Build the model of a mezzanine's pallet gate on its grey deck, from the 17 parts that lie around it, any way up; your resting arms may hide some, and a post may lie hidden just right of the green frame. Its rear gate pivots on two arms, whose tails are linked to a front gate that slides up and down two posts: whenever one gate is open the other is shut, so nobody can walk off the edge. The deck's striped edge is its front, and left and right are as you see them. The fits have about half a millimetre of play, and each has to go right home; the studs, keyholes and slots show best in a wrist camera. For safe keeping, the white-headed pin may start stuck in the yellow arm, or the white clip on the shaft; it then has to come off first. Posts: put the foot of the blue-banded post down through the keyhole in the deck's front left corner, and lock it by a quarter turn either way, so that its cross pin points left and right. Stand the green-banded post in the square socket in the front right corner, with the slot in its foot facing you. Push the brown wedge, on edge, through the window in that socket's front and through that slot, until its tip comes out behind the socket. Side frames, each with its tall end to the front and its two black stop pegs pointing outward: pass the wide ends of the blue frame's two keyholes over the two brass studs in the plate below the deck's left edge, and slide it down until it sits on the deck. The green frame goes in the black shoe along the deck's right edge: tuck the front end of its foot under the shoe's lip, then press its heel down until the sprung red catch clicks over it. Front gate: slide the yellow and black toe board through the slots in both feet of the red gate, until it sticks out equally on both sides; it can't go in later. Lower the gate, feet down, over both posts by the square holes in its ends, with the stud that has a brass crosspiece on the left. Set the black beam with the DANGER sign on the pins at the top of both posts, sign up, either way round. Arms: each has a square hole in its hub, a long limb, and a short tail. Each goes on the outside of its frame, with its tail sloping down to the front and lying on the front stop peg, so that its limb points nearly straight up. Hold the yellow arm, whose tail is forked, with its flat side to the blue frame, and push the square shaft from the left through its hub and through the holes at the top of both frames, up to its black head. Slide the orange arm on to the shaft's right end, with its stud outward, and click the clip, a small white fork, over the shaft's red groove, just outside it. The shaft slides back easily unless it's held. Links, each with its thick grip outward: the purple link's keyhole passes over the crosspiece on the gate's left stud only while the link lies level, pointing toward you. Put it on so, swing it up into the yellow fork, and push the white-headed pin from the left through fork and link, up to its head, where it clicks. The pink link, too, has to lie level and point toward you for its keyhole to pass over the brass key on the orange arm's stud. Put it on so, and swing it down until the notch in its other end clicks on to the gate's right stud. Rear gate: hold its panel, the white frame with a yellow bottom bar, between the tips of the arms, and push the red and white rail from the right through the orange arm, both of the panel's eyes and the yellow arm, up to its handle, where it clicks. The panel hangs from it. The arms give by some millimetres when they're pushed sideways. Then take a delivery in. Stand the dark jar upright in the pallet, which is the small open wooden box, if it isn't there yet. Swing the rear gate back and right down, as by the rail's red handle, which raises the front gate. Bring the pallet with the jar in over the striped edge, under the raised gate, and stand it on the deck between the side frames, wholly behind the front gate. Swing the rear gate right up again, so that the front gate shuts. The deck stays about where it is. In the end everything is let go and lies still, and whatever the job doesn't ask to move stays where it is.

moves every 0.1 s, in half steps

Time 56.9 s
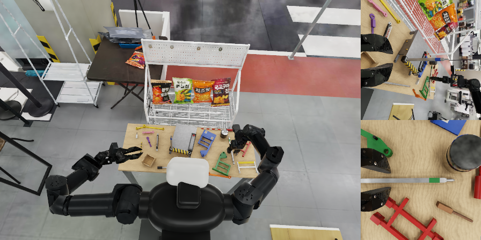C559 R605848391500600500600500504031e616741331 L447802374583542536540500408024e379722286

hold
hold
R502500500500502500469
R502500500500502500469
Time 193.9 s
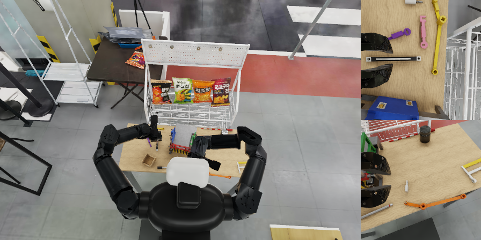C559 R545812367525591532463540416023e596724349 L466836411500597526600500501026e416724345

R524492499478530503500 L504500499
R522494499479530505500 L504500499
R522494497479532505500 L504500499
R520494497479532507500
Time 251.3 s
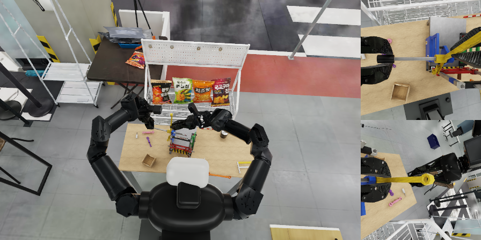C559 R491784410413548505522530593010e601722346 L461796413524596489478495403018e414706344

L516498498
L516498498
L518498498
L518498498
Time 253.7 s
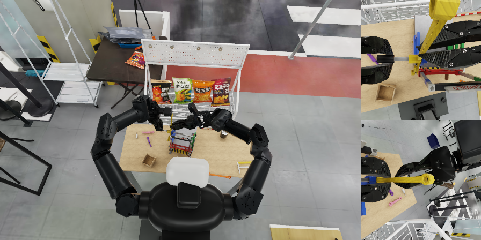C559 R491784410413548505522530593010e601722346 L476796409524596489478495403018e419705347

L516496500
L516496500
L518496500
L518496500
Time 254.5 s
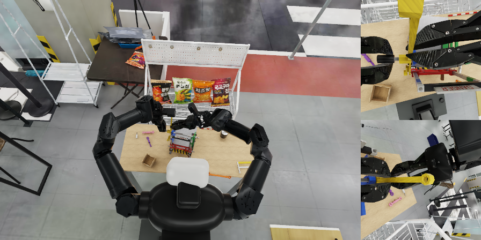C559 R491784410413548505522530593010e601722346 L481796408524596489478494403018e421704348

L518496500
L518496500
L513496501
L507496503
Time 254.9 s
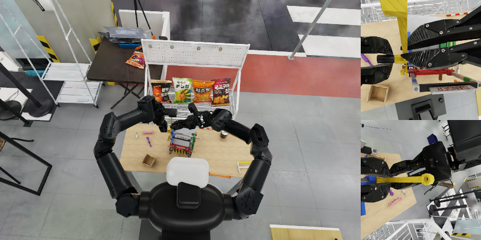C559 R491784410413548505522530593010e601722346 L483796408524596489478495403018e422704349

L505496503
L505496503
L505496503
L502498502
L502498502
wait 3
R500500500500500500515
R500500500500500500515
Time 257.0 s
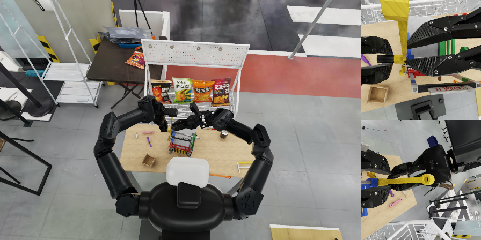C559 R493782409412548504521530593024e603722346 L484795408525596490477495403018e422704349

R562468502
R545478506
R544494494502502491500
R558504476501498487500
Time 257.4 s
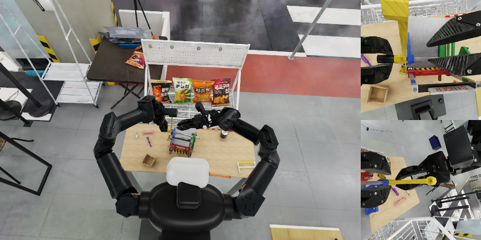C559 R504779407414551504521530593024e610718342 L484795408525596490477495403018e422704349

R571502478503498487500
R569506478503498485500
R566510473502498483500
R564510473503498485500e536496469
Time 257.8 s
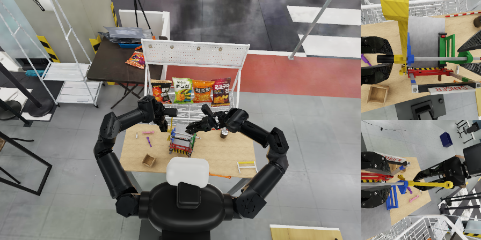C559 R518781401420560503523526594024e618714336 L484795408525596490477495403018e422704349

R563512471503498485500e536500467
R561512470501498485500
R561512470501496485500
R561514470502496483500
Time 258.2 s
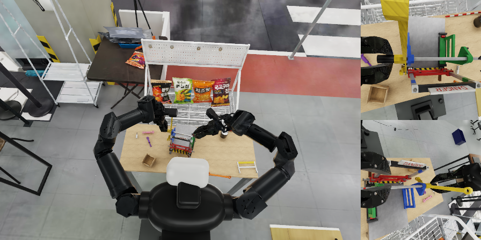C559 R530784394427568501523523595024e624713329 L483795408525596490477495403018e422704349

R562520467502498481500
R558518468502498483500
R558522466502496483500
R557526464502496481500
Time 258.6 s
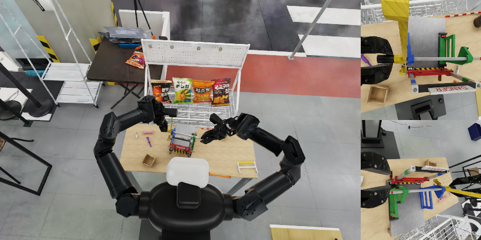C559 R542789387437577500523519596024e629711323 L483795408525596490477495403018e422704349

R554526465502496481500
R551528464504496481500
R551532462503496479500e518508473
R546532461501496479500e515510476
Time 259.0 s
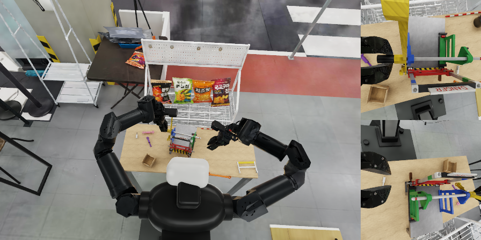C559 R552795379449586499522514597024e632711318 L483795408525596490477495403018e422704349

R538536459502496481500
R540542458501496479500
R539544456501496479500
R532544460501496479500
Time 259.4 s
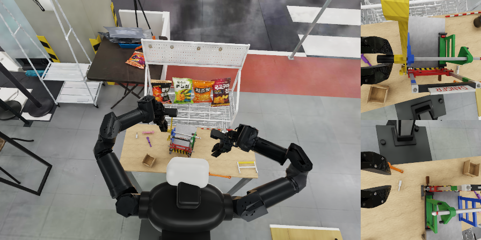C559 R559803371461592499521510597024e634712316 L483795408525596490477495403018e422704349

R527550457501494477500
R525550457501494477500
R518554455501494479500
R514558456501494477500
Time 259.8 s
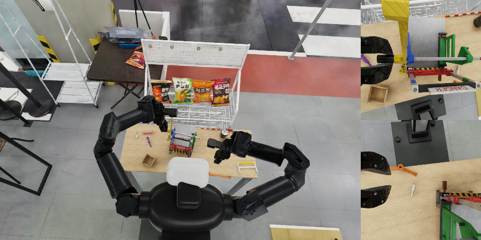C559 R565814363478598500518504598024e632714318 L483795408525596490477495403018e422704349

R512558454499494478500
R506558455499494480500e477534532
R501560459502496481500e473542535
R493556461500496484500
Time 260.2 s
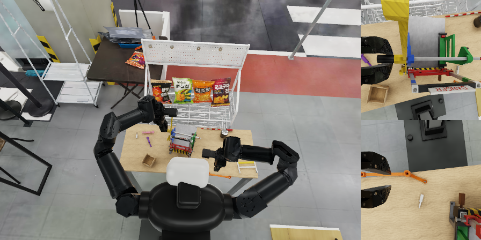C559 R566826354493600500515501599024e628719325 L483795408525596490477495403018e422704349

R497536476500496490500
R498532490499498494500
R500532498
R499532496499500496500
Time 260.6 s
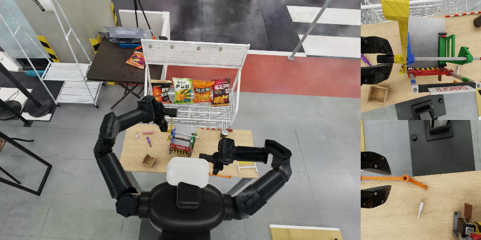C559 R565832351498600499514501599024e624724329 L483795408525596490477495403018e422704349

R502528498
R501524496
R502520498e492498510
R500516500502500498500e491496512
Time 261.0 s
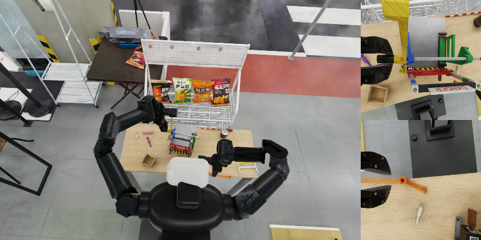C559 R565837350498600499513501599024e622725330 L483795408525596490477495403018e422704349

R503514505
R501514504
R502514500
R502510502
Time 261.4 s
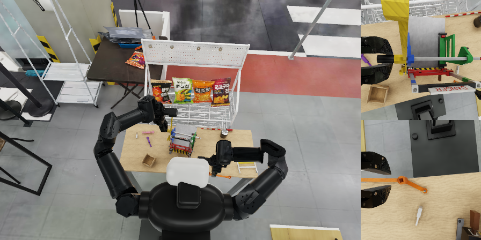C559 R565839350499600499513501599024e621726332 L483795408525596490477495403018e422704349

R503504503
R503502503
R501502504
R501502504
hold
R503502503
R503502503
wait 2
R502514502502502498508
R504524499502504498508
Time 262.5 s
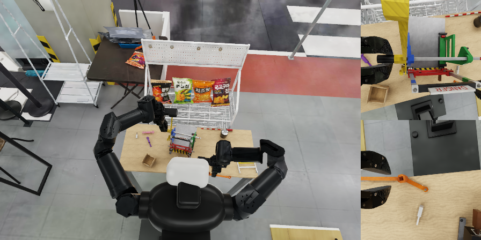C559 R565841351500600500514500599025e621727332 L483795408525596490477495403018e422704349

R501524496500504500506
R500520498
R500516500
R502516500
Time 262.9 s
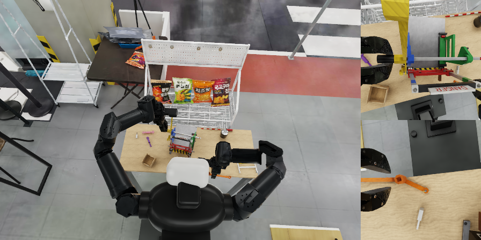C559 R565845350500600501516499599031e620730332 L483795408525596490477495403018e422704349

R502510500
R500510498
R498512500
R500514500
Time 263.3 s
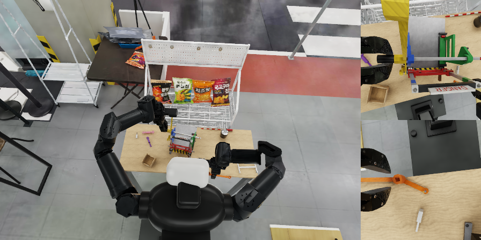C559 R565847350500600500516500599031e620731332 L483795408525596490477495403018e422704349

R502510500
R500504498
hold
hold
hold
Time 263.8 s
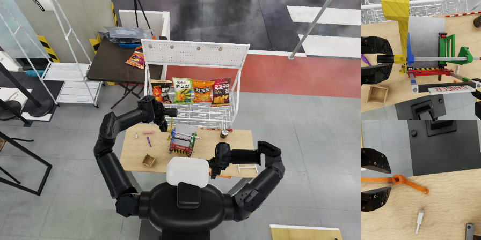C559 R566848350500600500516500599031e620731332 L483795408525596490477495403018e422704349

R500500500500500500469
R500500500500500500469
R500500500500500500478
R501502494498500500491
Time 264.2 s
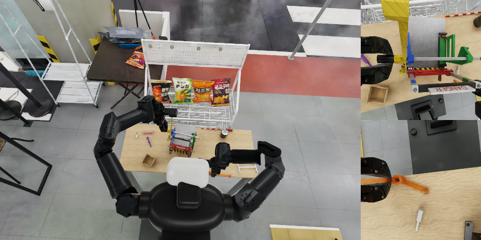C559 R566848351500600501516499599010e620730332 L483795408525596490477495403018e422704349

R501502494498500500491
R501502494498500500491
R501502494
R501502494
R501502494
R501502494
R501502494
R501502494
R501502494
R501502494
R512470526502496500491
R524438558506492499491
R515436583520484499491
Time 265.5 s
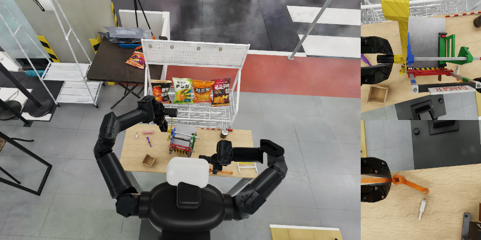C559 R568843355500600501513499599010e621726332 L483795408525596490477495403018e422704349

R501454576529476500491
R495470550527472500491
R494472546529472500491
R495472542527474500491
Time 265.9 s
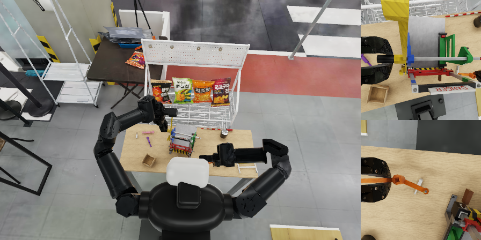C559 R567835369498597524491476597010e623720330 L483795408525596490477495403018e422704349

R493472541527474500491
R495472542528474498491
R494472538526472498491
R496472536527472500491e518484480
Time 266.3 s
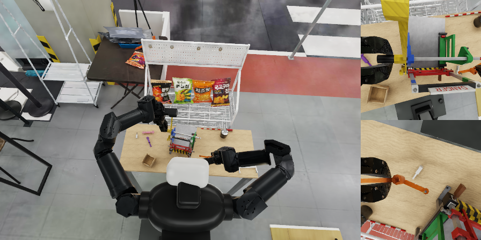C559 R565829379491590542472457586010e625716328 L483795408525596490477495403018e422704349

R498472535529474500491e518486480
R496476528526476498491
R495474530526474498491
R495474532527472500491
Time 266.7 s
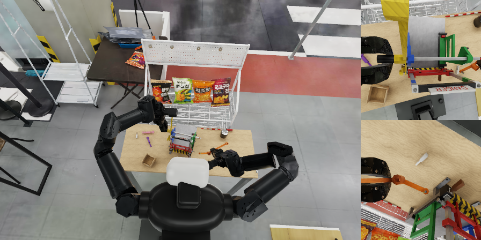C559 R563824385481580557457441568010e627713326 L483795408525596490477495403018e422704349

R499474531527474500491
R503474530526476498491
R498474529528474498491
R498474527528474498491
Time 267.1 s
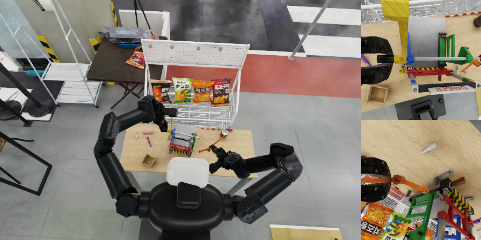C559 R561818391469567567445430545010e629710324 L483795408525596490477495403018e422704349

R499476525526474498491
R498474525526474498491e512504483
R499474525528474498491e516510480
R501476520526476498491
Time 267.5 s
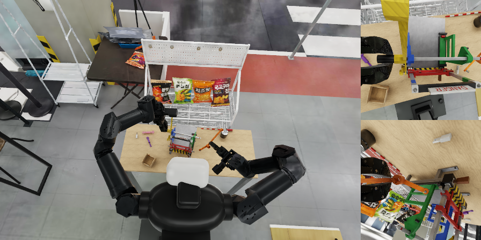C559 R559813396455553572438424518010e630710321 L483795408525596490477495403018e422704349

R500478516526476498491
R496474517529474500491e511516485
R496476517528474498491e514522480
R501478514526476498491
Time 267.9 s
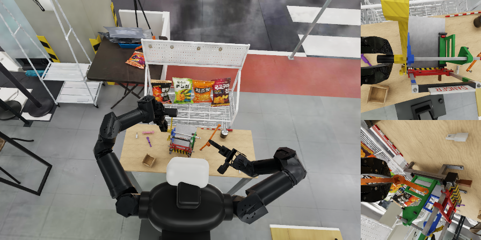C559 R558807398441539571437423490010e632713319 L483795408525596490477495403018e422704349

R497474515527474500491
R497476513529474500491
R494478510528474498491e506526490
R494476508528474498491e508528488
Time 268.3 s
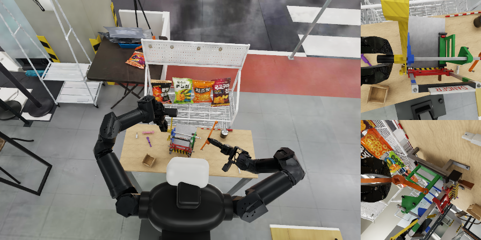C559 R555803399429527565441427466010e632715319 L483795408525596490477495403018e422704349

R498472511529476500491
R495474507529476500491
R493474506528474498491
R492476502528474498491
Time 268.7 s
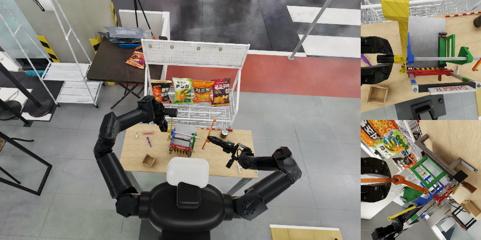C559 R554797400416514553451438439010e630719321 L483795408525596490477495403018e422704349

R493474504528474498491e491520512
R492476500528474498491e490520510
R494472499529474500491
R491474496529472500491
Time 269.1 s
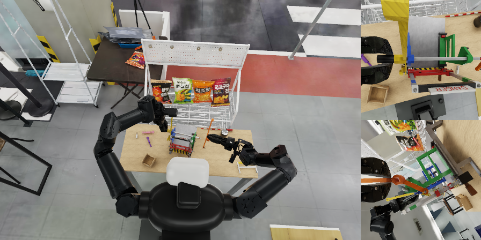C559 R552791398407505537465453419010e628723324 L483795408525596490477495403018e422704349

R490474494528474498491
R487482497520482499491
R484490500512490499491
R482494500508494500491
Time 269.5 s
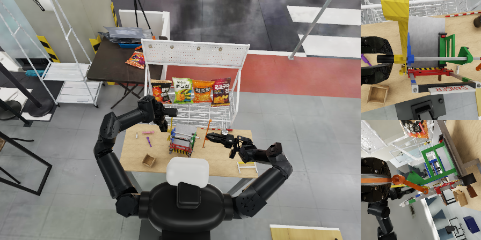C559 R549789397404502526475464410010e625725328 L483795408525596490477495403018e422704349

R484492502506494501491
R485492499506494501491
R485492499506494499491
R485492499506494499491
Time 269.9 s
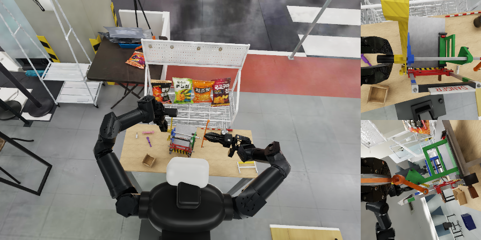C559 R546788397403501523478467408010e624725329 L483795408525596490477495403018e422704349

R490492500
R496494501
R498496502
R498496502
R498496500
R500496500
R500496502
R500496502
R498496500
R498496500
R498496500
R500496500
R500496500
R498496500
R498496500
R500496500
R500496500
R498496500
R498496500
R500496500
R500496500
R498496500
R498496500
R500496500
R500496500
R498496500
R496498499
R491502496502502502491
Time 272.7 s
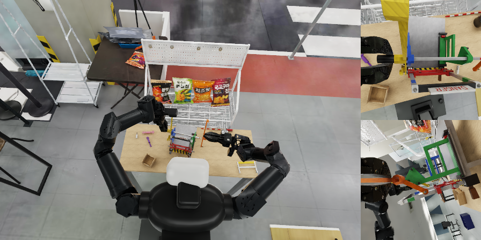C559 R546787397402501522479468408010e623725330 L483795408525596490477495403018e422704349

R488504492
R488504491
R493500495
R497500497
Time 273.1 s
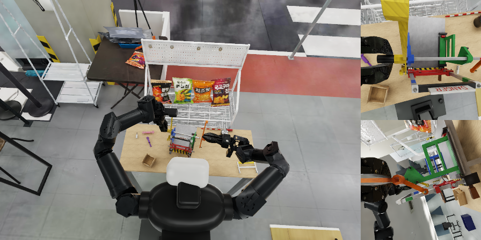C559 R544788396403500523478469408010e623726330 L483795408525596490477495403018e422704349

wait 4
R498498500
R496498501
R494498501
R492498502
R492498502
R492498502
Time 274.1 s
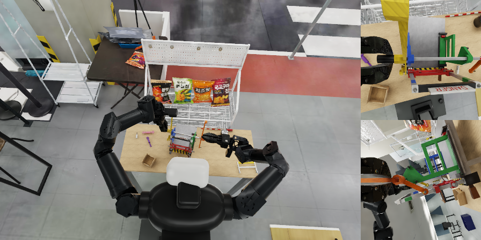C559 R543788396403501523478469408010e623726330 L483795408525596490477495403018e422704349

R490498502
R486498503
R486498503
R484500504
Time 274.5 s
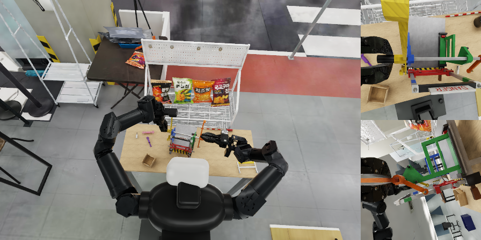C559 R541788397403501523478469408010e622726331 L483795408525596490478495403018e422704349

R484500504
R486500503
R488500503
R486500503
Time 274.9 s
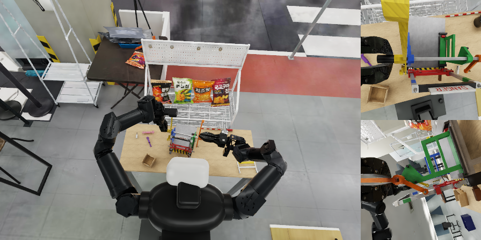C559 R538788398403500523478469407010e621726332 L483795408525596490478495403018e422704349

R486500503
R486500503
R486500503
R486500503
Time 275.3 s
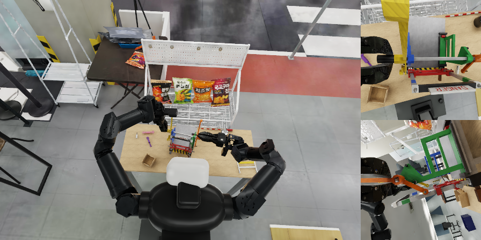C559 R535788398403500523478469407010e619727333 L483795408525596490478495403018e422704349

R486500503
R484500504
R486500501
R494500499
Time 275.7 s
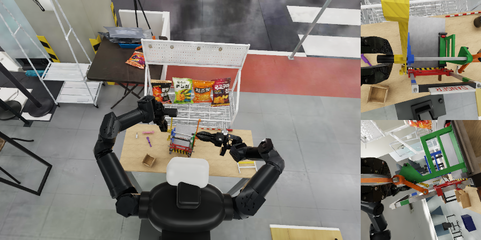C559 R533788399403500523478469407010e618727334 L483795408525596490478495403018e422704349

hold
hold
hold
R498500500500500502515
R498500500500500502515
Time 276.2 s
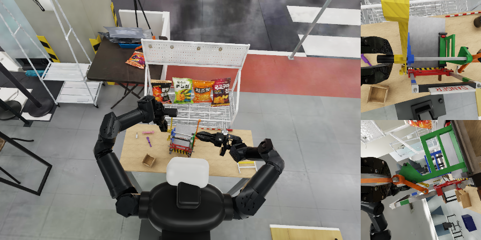C559 R533788398403500523479469407014e618727334 L483795408525596490478495403018e422704349

R498500500500500500513
R501498504500500500506
R501498504
R501498504
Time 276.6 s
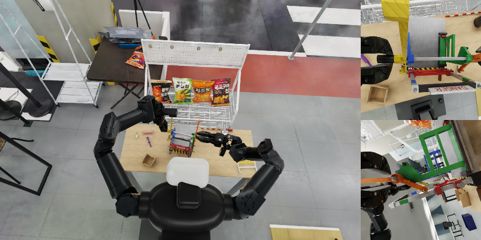C559 R533789398403500522479468407024e618727334 L483795408525596490478495403018e422704349

R501496504
R500498502
R500498502
R500498502
R514498499
R530498497
R554498492
R569500488
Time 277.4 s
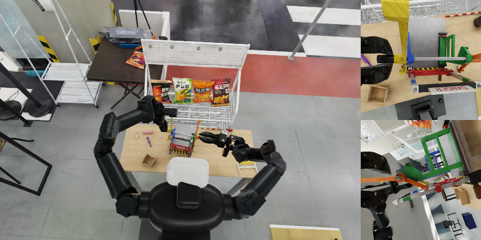C559 R539788396402499522480469407024e621726332 L483795408525596490478495403018e422704349

R550502495
R521512495490512490500
R506522490480518482500
R506524482476520483500
